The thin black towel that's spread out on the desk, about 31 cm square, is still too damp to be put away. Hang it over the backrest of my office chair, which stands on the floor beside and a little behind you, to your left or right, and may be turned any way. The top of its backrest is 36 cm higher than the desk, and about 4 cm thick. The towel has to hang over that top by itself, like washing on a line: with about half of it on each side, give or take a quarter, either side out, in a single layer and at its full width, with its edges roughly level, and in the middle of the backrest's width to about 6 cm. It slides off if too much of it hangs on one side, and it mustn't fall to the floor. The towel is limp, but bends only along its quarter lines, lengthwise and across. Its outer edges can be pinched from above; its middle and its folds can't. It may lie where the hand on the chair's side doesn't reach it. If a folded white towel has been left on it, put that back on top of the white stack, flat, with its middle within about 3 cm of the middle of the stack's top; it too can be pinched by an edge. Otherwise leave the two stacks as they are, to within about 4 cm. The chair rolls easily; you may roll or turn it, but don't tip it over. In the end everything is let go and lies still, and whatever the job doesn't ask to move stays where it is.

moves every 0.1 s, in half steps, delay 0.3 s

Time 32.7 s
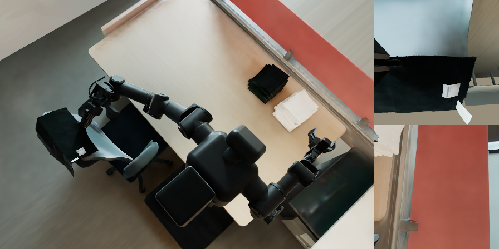C572 R691891367562526574576500435107e596891268 L367870368446537424470408477009e465863397

L491524489
L492520491500500497491
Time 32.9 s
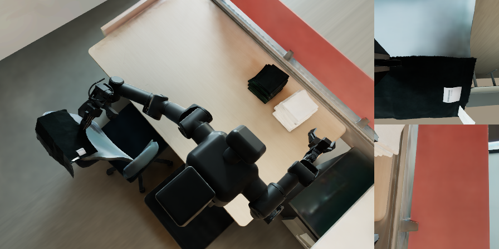C572 R691891367562526574576500435107e596891268 L366873367446538425469408475009e464863396

L492516493
L494514495501500498491
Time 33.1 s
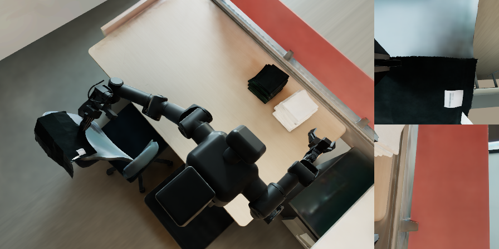C572 R691891367562526574576500435107e596891268 L365876366446538425468408476009e463863395

L495514496
L495514496501500498491e499494507
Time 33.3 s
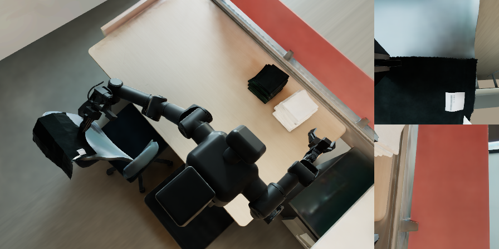C572 R691891367562526574576500435107e596891268 L364877365446539425468408476009e463862395

L495514496e501492508
L498512499
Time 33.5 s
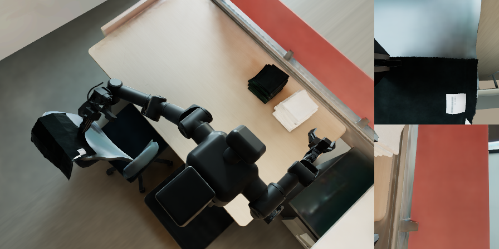C572 R691891367562526574576500435107e596891268 L364878365446539425468409476009e462862395

L500508500
L502504501
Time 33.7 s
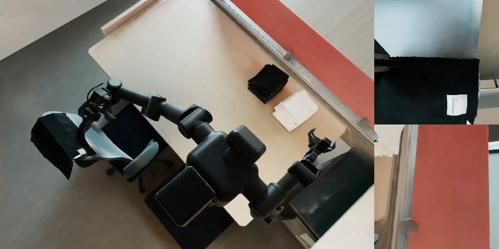C572 R691891367562526574576500435107e596891268 L363879364446539425468408476009e462862395

hold
hold
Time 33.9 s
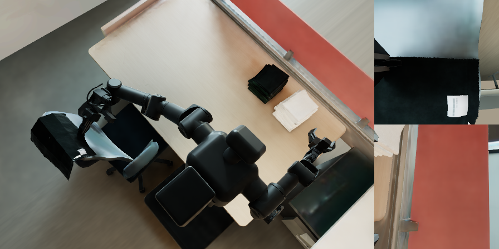C572 R691891367562526574576500435107e596891268 L363880364446539425467409475009e462861395

hold
hold
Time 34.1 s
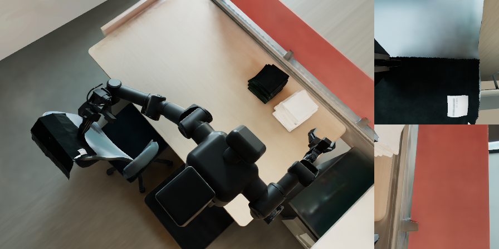C572 R691891367562526574576500435107e596891268 L363880364446540425467409475009e462861395

hold
hold
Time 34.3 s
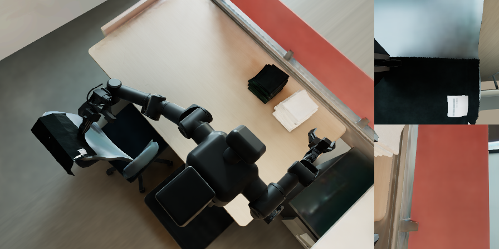C572 R691891367562526574576500435107e596891268 L363880364446540425467409475009e462861395

hold
hold
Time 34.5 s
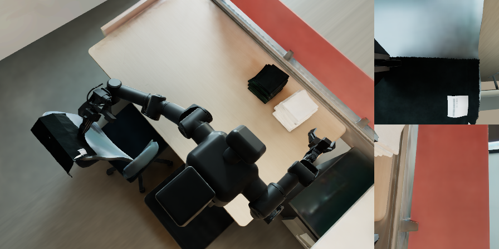C572 R691891367562526574576500435107e596891268 L363880364446540426467409475009e462861396

hold
hold
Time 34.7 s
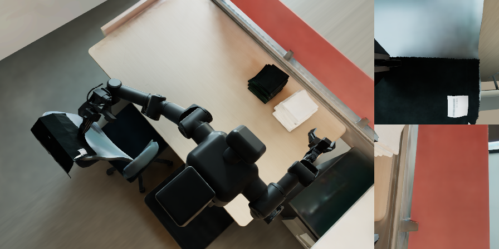C572 R691891367562526574576500435107e596891268 L363880364446540426467409475009e462861396

hold
hold
